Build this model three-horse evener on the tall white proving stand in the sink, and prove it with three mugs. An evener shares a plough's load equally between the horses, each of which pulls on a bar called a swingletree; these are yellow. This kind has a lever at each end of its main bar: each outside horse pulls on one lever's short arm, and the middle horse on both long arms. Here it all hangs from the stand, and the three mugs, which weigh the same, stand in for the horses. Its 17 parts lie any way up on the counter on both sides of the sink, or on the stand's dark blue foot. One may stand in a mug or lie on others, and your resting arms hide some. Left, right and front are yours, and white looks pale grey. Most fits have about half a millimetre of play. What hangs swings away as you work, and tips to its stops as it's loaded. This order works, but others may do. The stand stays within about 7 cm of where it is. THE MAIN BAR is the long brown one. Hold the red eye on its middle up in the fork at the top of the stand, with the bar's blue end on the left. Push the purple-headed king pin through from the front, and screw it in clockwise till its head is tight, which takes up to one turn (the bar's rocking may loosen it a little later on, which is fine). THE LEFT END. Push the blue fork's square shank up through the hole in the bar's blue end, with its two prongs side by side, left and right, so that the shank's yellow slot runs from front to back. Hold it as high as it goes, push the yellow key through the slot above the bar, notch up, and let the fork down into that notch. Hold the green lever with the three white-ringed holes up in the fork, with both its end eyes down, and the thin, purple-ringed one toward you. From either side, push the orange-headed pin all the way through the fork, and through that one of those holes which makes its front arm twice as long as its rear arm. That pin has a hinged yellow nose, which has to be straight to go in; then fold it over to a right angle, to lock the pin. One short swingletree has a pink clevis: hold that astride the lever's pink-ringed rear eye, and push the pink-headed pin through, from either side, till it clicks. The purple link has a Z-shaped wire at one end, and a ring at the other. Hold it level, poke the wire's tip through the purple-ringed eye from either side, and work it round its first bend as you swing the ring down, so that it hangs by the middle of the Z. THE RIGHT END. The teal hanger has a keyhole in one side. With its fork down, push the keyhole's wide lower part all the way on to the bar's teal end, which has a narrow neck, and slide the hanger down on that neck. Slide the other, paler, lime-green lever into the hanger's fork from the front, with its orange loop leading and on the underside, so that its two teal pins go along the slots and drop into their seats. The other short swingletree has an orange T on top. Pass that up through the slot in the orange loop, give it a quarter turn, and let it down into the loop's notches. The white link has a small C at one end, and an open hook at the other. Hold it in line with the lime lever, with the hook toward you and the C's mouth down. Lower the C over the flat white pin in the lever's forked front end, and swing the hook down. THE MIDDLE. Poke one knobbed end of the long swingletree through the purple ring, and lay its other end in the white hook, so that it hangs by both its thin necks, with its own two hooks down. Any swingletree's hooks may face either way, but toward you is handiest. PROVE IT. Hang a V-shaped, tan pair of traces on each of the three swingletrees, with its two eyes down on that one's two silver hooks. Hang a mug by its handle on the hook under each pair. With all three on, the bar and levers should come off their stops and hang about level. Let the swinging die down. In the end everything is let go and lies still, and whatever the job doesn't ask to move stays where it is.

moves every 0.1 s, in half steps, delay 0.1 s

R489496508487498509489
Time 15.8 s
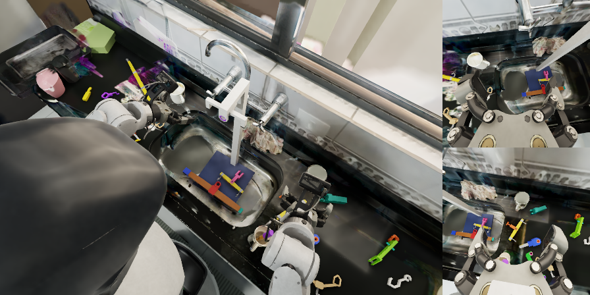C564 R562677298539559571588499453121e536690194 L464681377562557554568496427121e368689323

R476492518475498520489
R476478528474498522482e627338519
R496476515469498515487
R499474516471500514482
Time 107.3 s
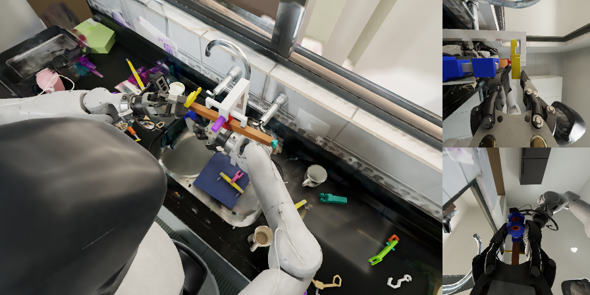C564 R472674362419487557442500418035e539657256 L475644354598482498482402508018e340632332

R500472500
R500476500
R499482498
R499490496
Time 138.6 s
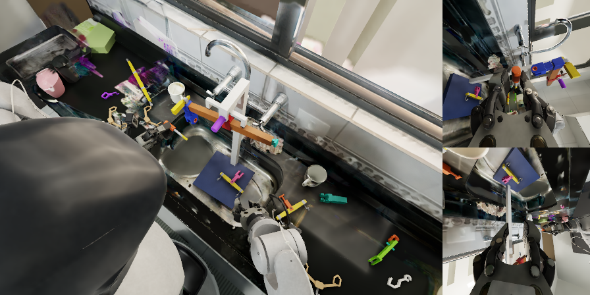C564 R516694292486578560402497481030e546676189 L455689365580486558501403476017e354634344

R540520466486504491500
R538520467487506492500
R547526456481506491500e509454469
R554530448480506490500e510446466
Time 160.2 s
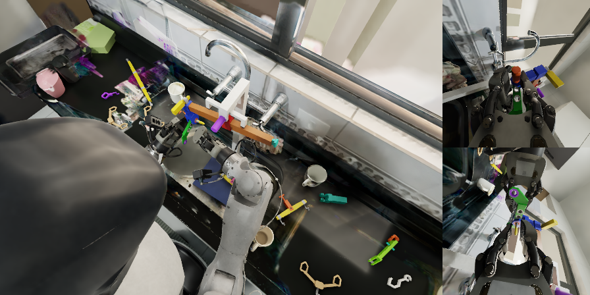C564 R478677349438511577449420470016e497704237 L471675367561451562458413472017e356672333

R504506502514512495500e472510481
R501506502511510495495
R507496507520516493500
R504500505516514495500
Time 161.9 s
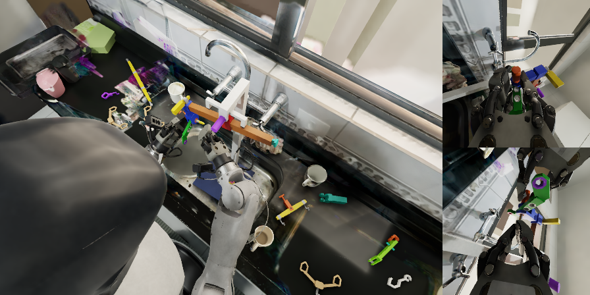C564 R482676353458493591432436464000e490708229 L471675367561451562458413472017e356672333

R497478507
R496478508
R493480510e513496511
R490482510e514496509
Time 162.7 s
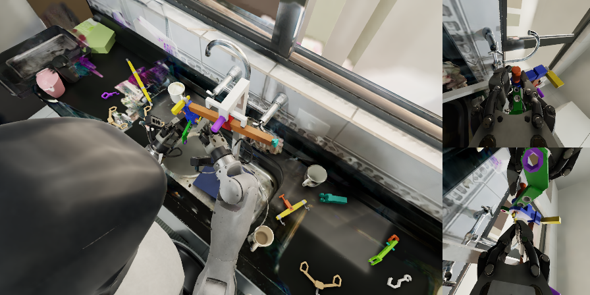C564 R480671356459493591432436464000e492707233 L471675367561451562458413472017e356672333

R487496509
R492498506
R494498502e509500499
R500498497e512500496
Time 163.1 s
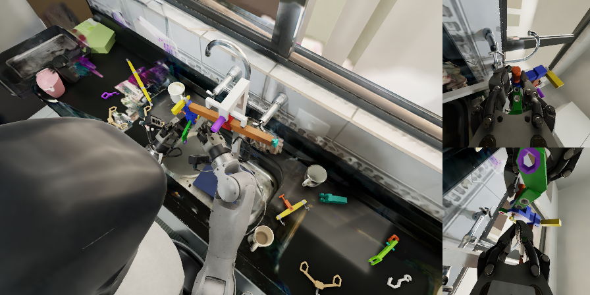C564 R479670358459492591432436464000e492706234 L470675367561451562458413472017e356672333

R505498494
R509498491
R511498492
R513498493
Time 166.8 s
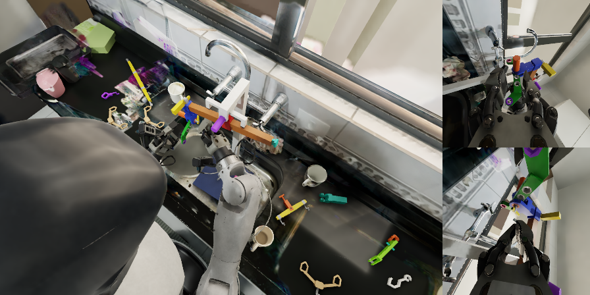C564 R482669355458492591432436464000e494707233 L464679361561451562458413473028e352672330

L495504496
hold
hold
hold
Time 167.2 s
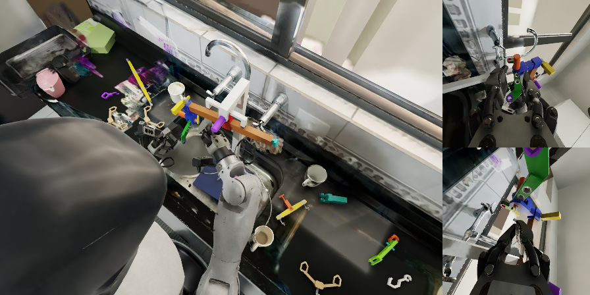C564 R482669355458492591432436464000e495707232 L463680360562451562458413473028e350671329

R509526491492494489514 L486494501511504512500
R517552485485488476506 L474492499522506524500
R528560484483486470500 L467492502526508528500
R528560484482486471500 L468492501523508528500
R528560484482486471505 L468492501524508530500
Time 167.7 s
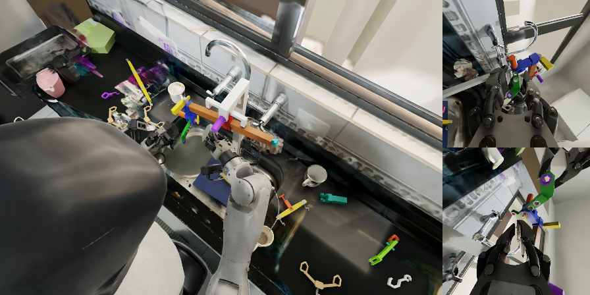C564 R485679352450509586426443463003e502706232 L459679360572453552470412462028e345661330

R527560483482486471506 L470492500524508530500
R525560484482486471506 L468492501526508528500
R524558482482486471500 L468492501526508528500
R524558482482486471500 L468492501524508530500
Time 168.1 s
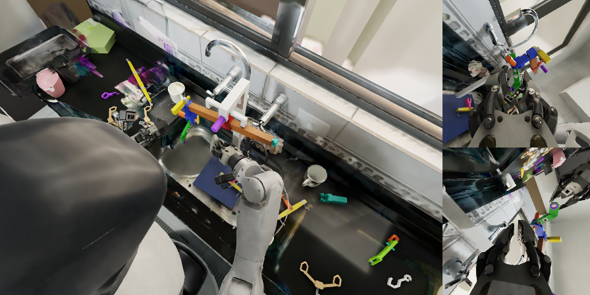C564 R491692348445531578420454462008e512702232 L452678360583461539485416448028e340645331

R525560484483484470500 L468492501524508530500
R525560484483484470505 L468494501524508530500
R525560484482486471505 L467496499526510528500
R524560485482486471505e549468506 L465500496524512527505
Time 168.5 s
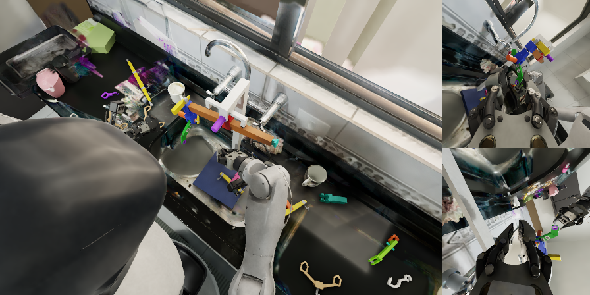C564 R496704343446552566416466458011e520698234 L446677360592473528497424435028e338628330

R525560484482486471500e552464507 L463506497524512527505
R529562482480484470505 L461514494523514525500
R526560481482484471500 L459520491522518524500
R525560484482486471505 L455528488521520522500
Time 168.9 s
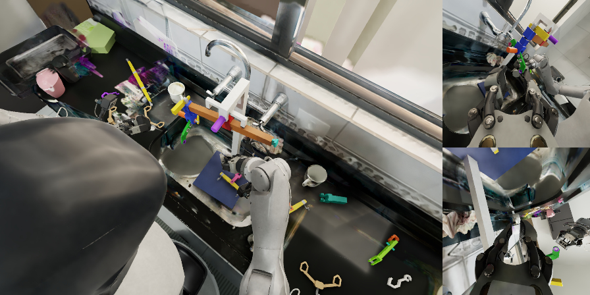C564 R501717340451570552415477452017e528692236 L438679358598486514502437423033e339617327

R525560484482486471500e535462517 L452534488522522521500
R521558485482484471500e536456519 L452538488521524519500
R530560480482484468500 L453540490520524518500
R529560482482484471505 L455544493520524518500e506500508
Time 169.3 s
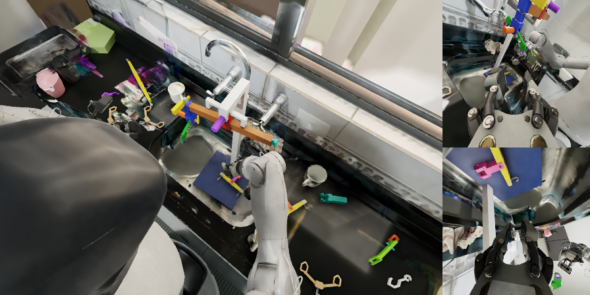C564 R506729336462585537417487445020e532686240 L429686354600500495495449414033e339614327

R521558485482484471505 L459544495520524518500e507502510
R519558486482484471505e508466531 L463546497521524519500
R517556485483484473500e507464534 L467544502521522519500
R527558483482486468500 L470544507521522519500
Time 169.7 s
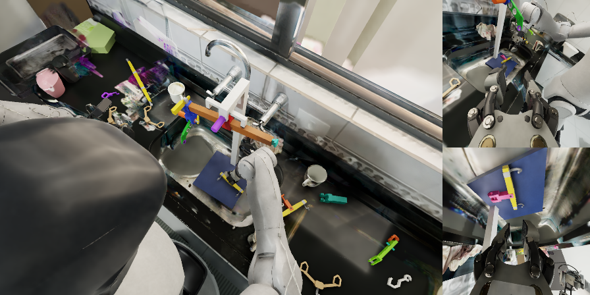C564 R511741332477595521422495437025e532682246 L420696353596516478485461409033e340615328

R523558484482484471500 L474544512523522518500
R517558485481482474506 L477544516525522517500
R519558486482484471506e476480542 L478544518525524517500
R507532493490492483500e491476529 L480544520525524517500
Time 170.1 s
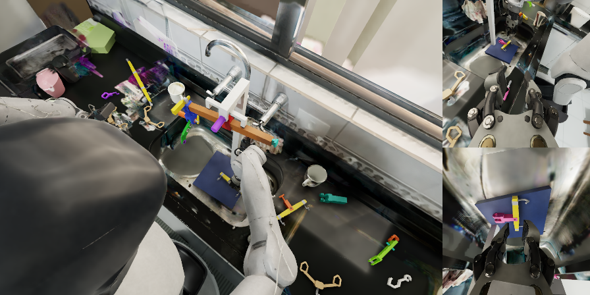C564 R516753328496600506429501429029e529679252 L413706355588533466474474407033e339619329

R503506500497496492500 L481544521525522517500
R504496505 L480542520522522516500
L481542518522522516500e505518511
R497498502 L492524513514512509500e506506508
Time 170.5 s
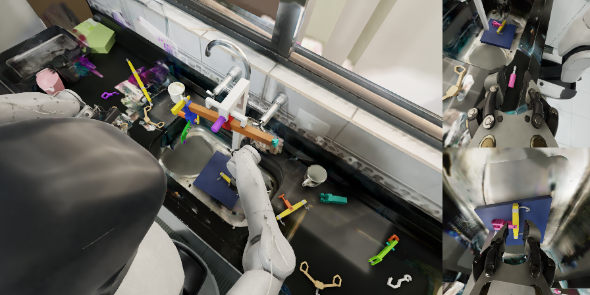C564 R517755328501600503431503427031e528676255 L408716358576551458460485410033e339625330

R497498502e510480507 L489524508511510509500
Re513476508 L484530509515514511500
R510496500 L488526511514514509500
L496512508508508504500
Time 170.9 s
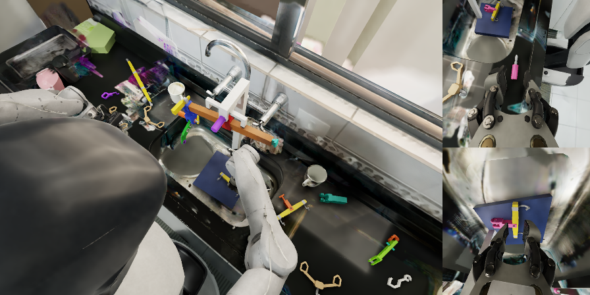C564 R517755328501600503432503427031e529674256 L405722360567561457452490413033e339627331

L497510507508506504500
L495514506509506506500
Re509478506 L496512505508506504500
Re510478507 L496510505505506504500
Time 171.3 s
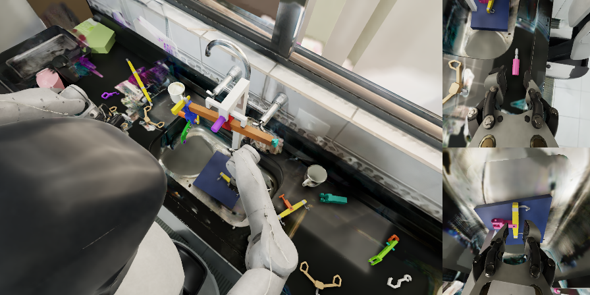C564 R517755328501600503432503427031e529673256 L404725362562566457449493415033e339628331

R508498501 L496510505505506504500
L496508505505506504500
L496508505505506504500
L499508506505504504500
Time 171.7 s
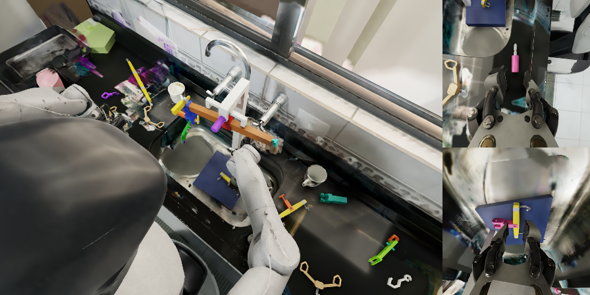C564 R517755328501600503432503427031e530671257 L402727362558569457445495417033e339630331

L500504503
Re505486504
Re505488504
hold
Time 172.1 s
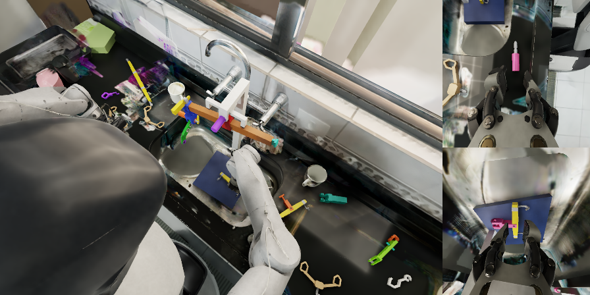C564 R517755328501600503432503427031e531670257 L402728363557571458444495417033e339630332

hold
R497502500
hold
hold
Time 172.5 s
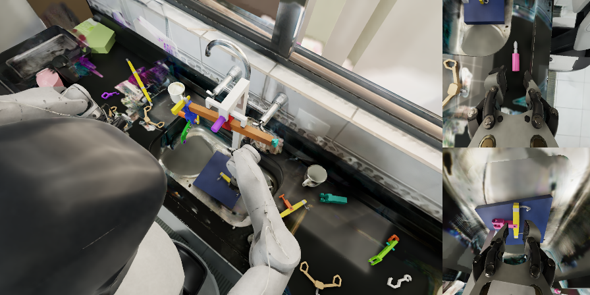C564 R517755328501600503432503427031e531670258 L402728363557571458444495417033e339630332

hold
hold
R500520500501500502500 L514514492
R500542500 L525528484499500498500
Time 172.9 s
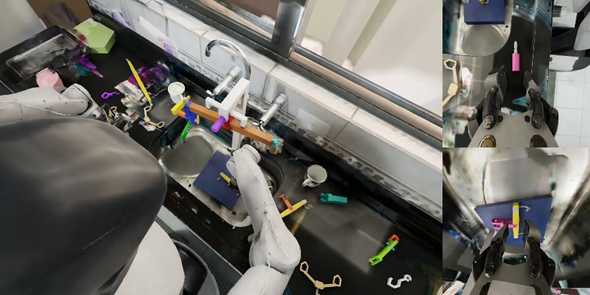C564 R517755328501600504432503427031e530670258 L402728363556571458444496417033e339631332

R499546496 L528526480
R496536495 L519518489
R498520497 L511512495
R498512497 L509506496
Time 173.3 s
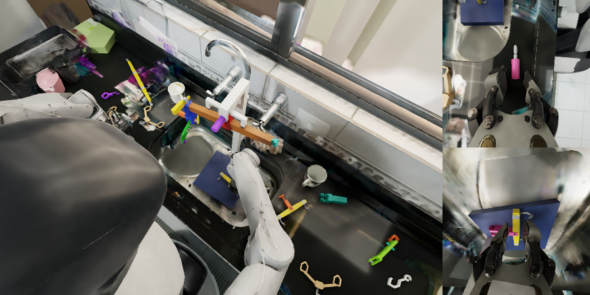C564 R517763328501600504432503427031e528672259 L406733360557570457444495417033e339634332

R499506498500500500485 L508504497
R499504498498500501485 L508504497
R499502498498500501474 L504502499500500500484
R499502498500500500482 L502502499500500500484
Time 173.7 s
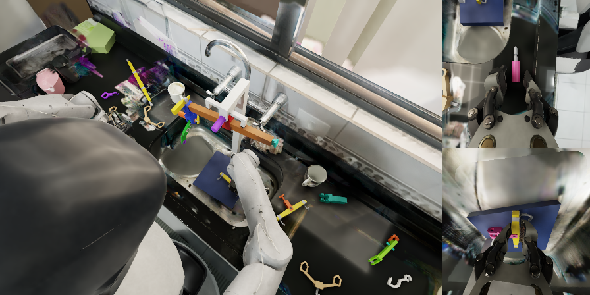C564 R517764328500600504431503427017e527672259 L407733360557570457444495417030e339635332

R499502498500500500486 L502502499500500500490
R500502497500500500486
R502502499500500500486
R502500499
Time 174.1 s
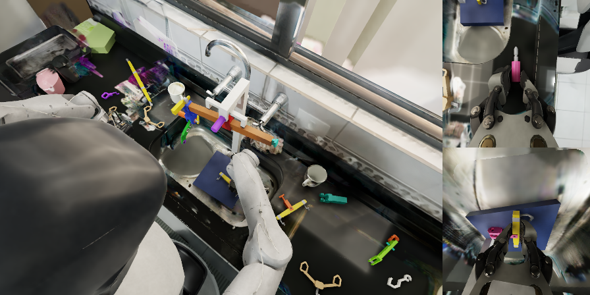C564 R517764328500600504431503427015e527673259 L408734360557570457444496417018e339635332

hold
L499500498500500500483
L499500498500500500483
L499500498500500500484
L498500501500500500484
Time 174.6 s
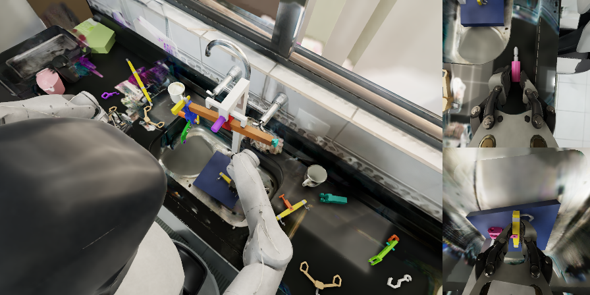C564 R517764328500600504431503427015e527672259 L408734360557570457444496417017e339635332

L498500501500500500484
R500480500
R500460500
R501448504 L500480500
R502446506 L500460500
R501466504 L500462503
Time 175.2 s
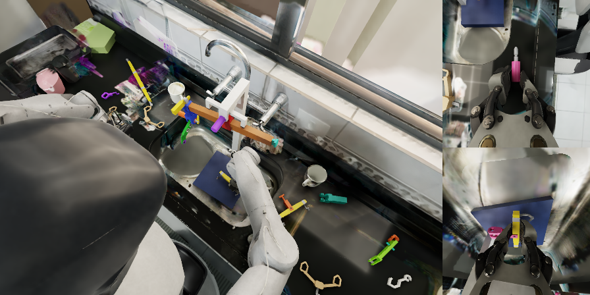C564 R517757327500600503432502427015e530670258 L408731359557570457444495417017e339634332

R502486506 L500476500
L502482499
L503484500
L504486502
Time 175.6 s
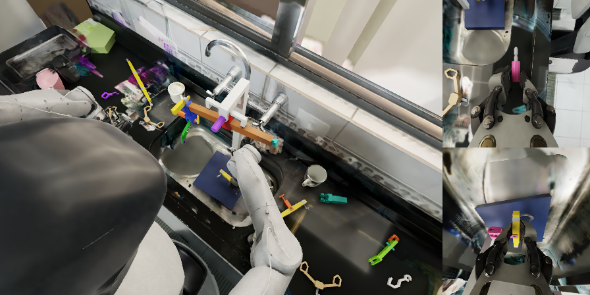C564 R517754328500600503432503427015e532669257 L407727359557570457444495417017e339628331

Re504486505 L503486500
Re504484505 L503484500
R504498502 L501488502
L503494500
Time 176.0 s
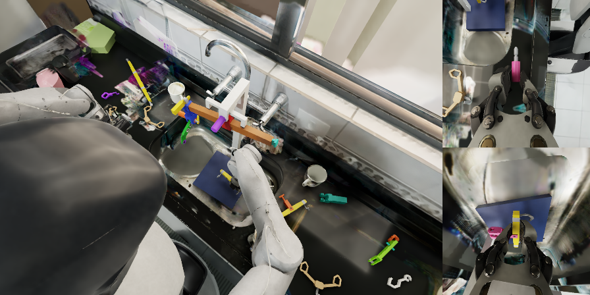C564 R518754328500600503431503427015e532668258 L407724360557570458444496417017e339626331

Le505492504
Le505492504
hold
hold
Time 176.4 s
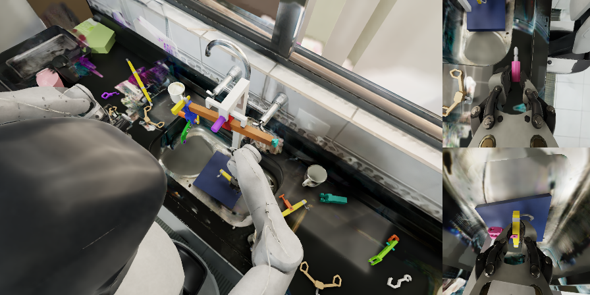C564 R517754328500600504431503427015e532667258 L407724360557570458444496417017e340625332

hold
hold
hold
hold
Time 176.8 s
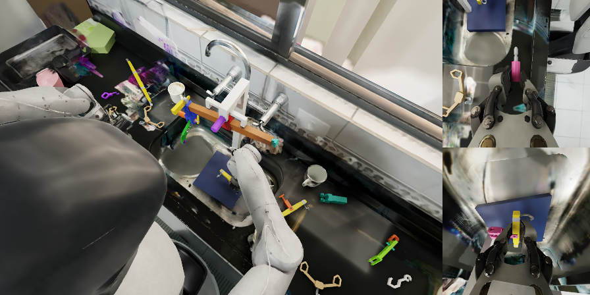C564 R517754328500600504431503427015e532667258 L408724360557570457444496417017e340625332

hold
R496490501509496496490 L523482511502500496490
R492482503517492490490 L544464520503500493490
R494480499519490489490 L554458523503500490490
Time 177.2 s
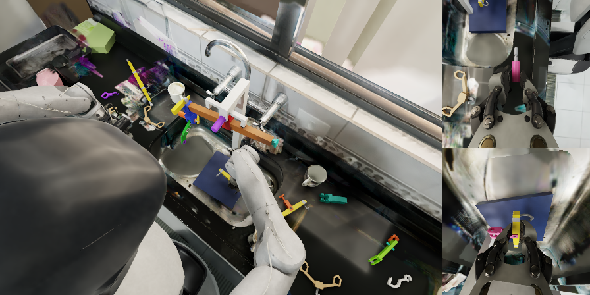C564 R516753329503600508433508426015e534667256 L410722361558570458444497417017e340626332

R495480496519490489490 L555458525503500490490
R493478497521488488490 L555458525504500492490
R493480497519488489490 L554458527506498491490
R494480499517490490490 L554458523504500492490
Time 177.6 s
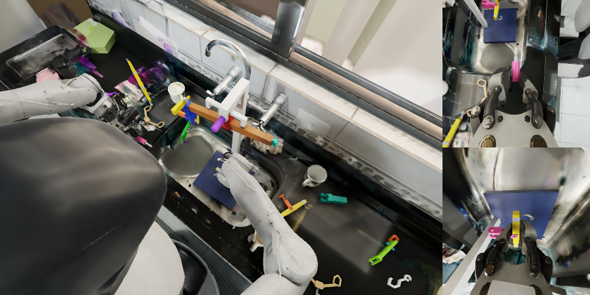C564 R514748329510597524440525424015e539666251 L421713366562567460444502417017e340629332

R496478501519490489490 L554462520503500493490
R494480499519490489490 L551466520501502494490
R494482499519490489490 L554466520501502494490e561430540
R494480502521490488490 L551466520503502493490e559434534
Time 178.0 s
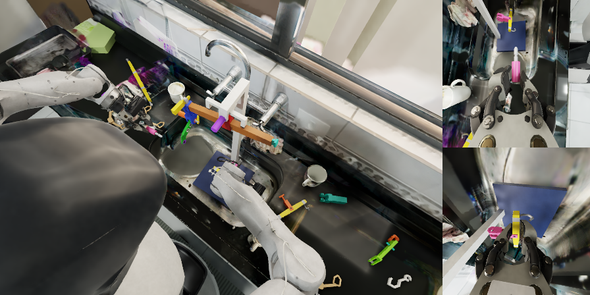C564 R513744330516591538448540425015e543665248 L433704371567564462445508417017e345624337

R494480502519492489490 L542470521
R494482505516492488490 L544468523503500498490
R496482508518490487490 L550462525505500494490
R494482509518490487490 L546464523504500492490e548464515
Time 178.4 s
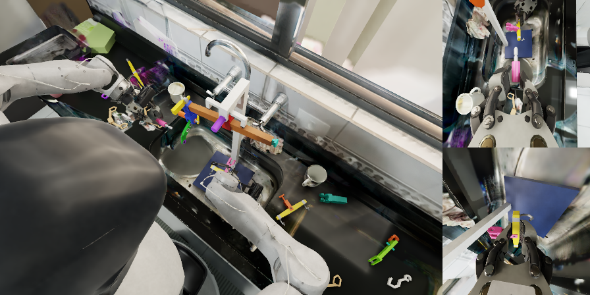C564 R511740332521583552457555428015e544664246 L443696375570561463445512417017e356614342

R496484508517492485490 L548462522504500492490e552460514
R497484512518492484490 L548466525505500496490
R494484512517490485490 L548464525504498495490
R491484514517490485490 L549462524503500493490
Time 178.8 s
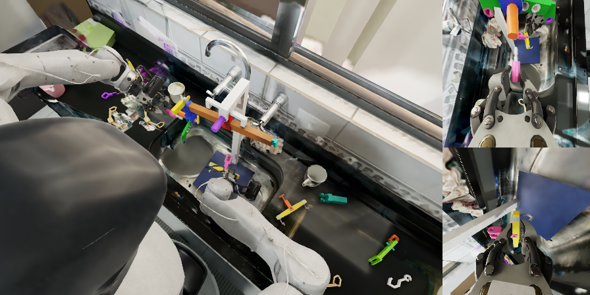C564 R511737334525573564468568434015e544664245 L454688380573558465447517417017e365608345

R492484520518490484490e493514500 L550462525503500493490
R493486517517492485490e493514500 L549462524504500495490e547478508
R492486520517492483490 L527480513e536478501
R491482529524488478490 L506498505
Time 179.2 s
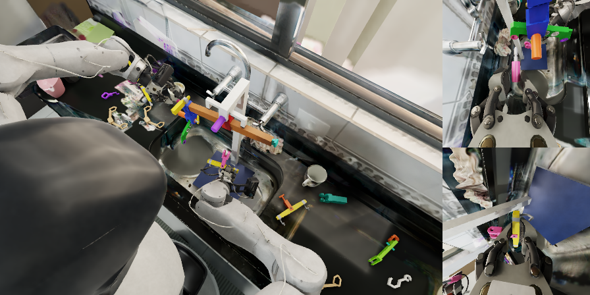C564 R510733339529560574481580443015e543665246 L464680384576555466447521418017e372605346

R490478534525490477490 L495504504
R491478531525492477490
R485468533526494478490
R482466533525498480490 Le515486497
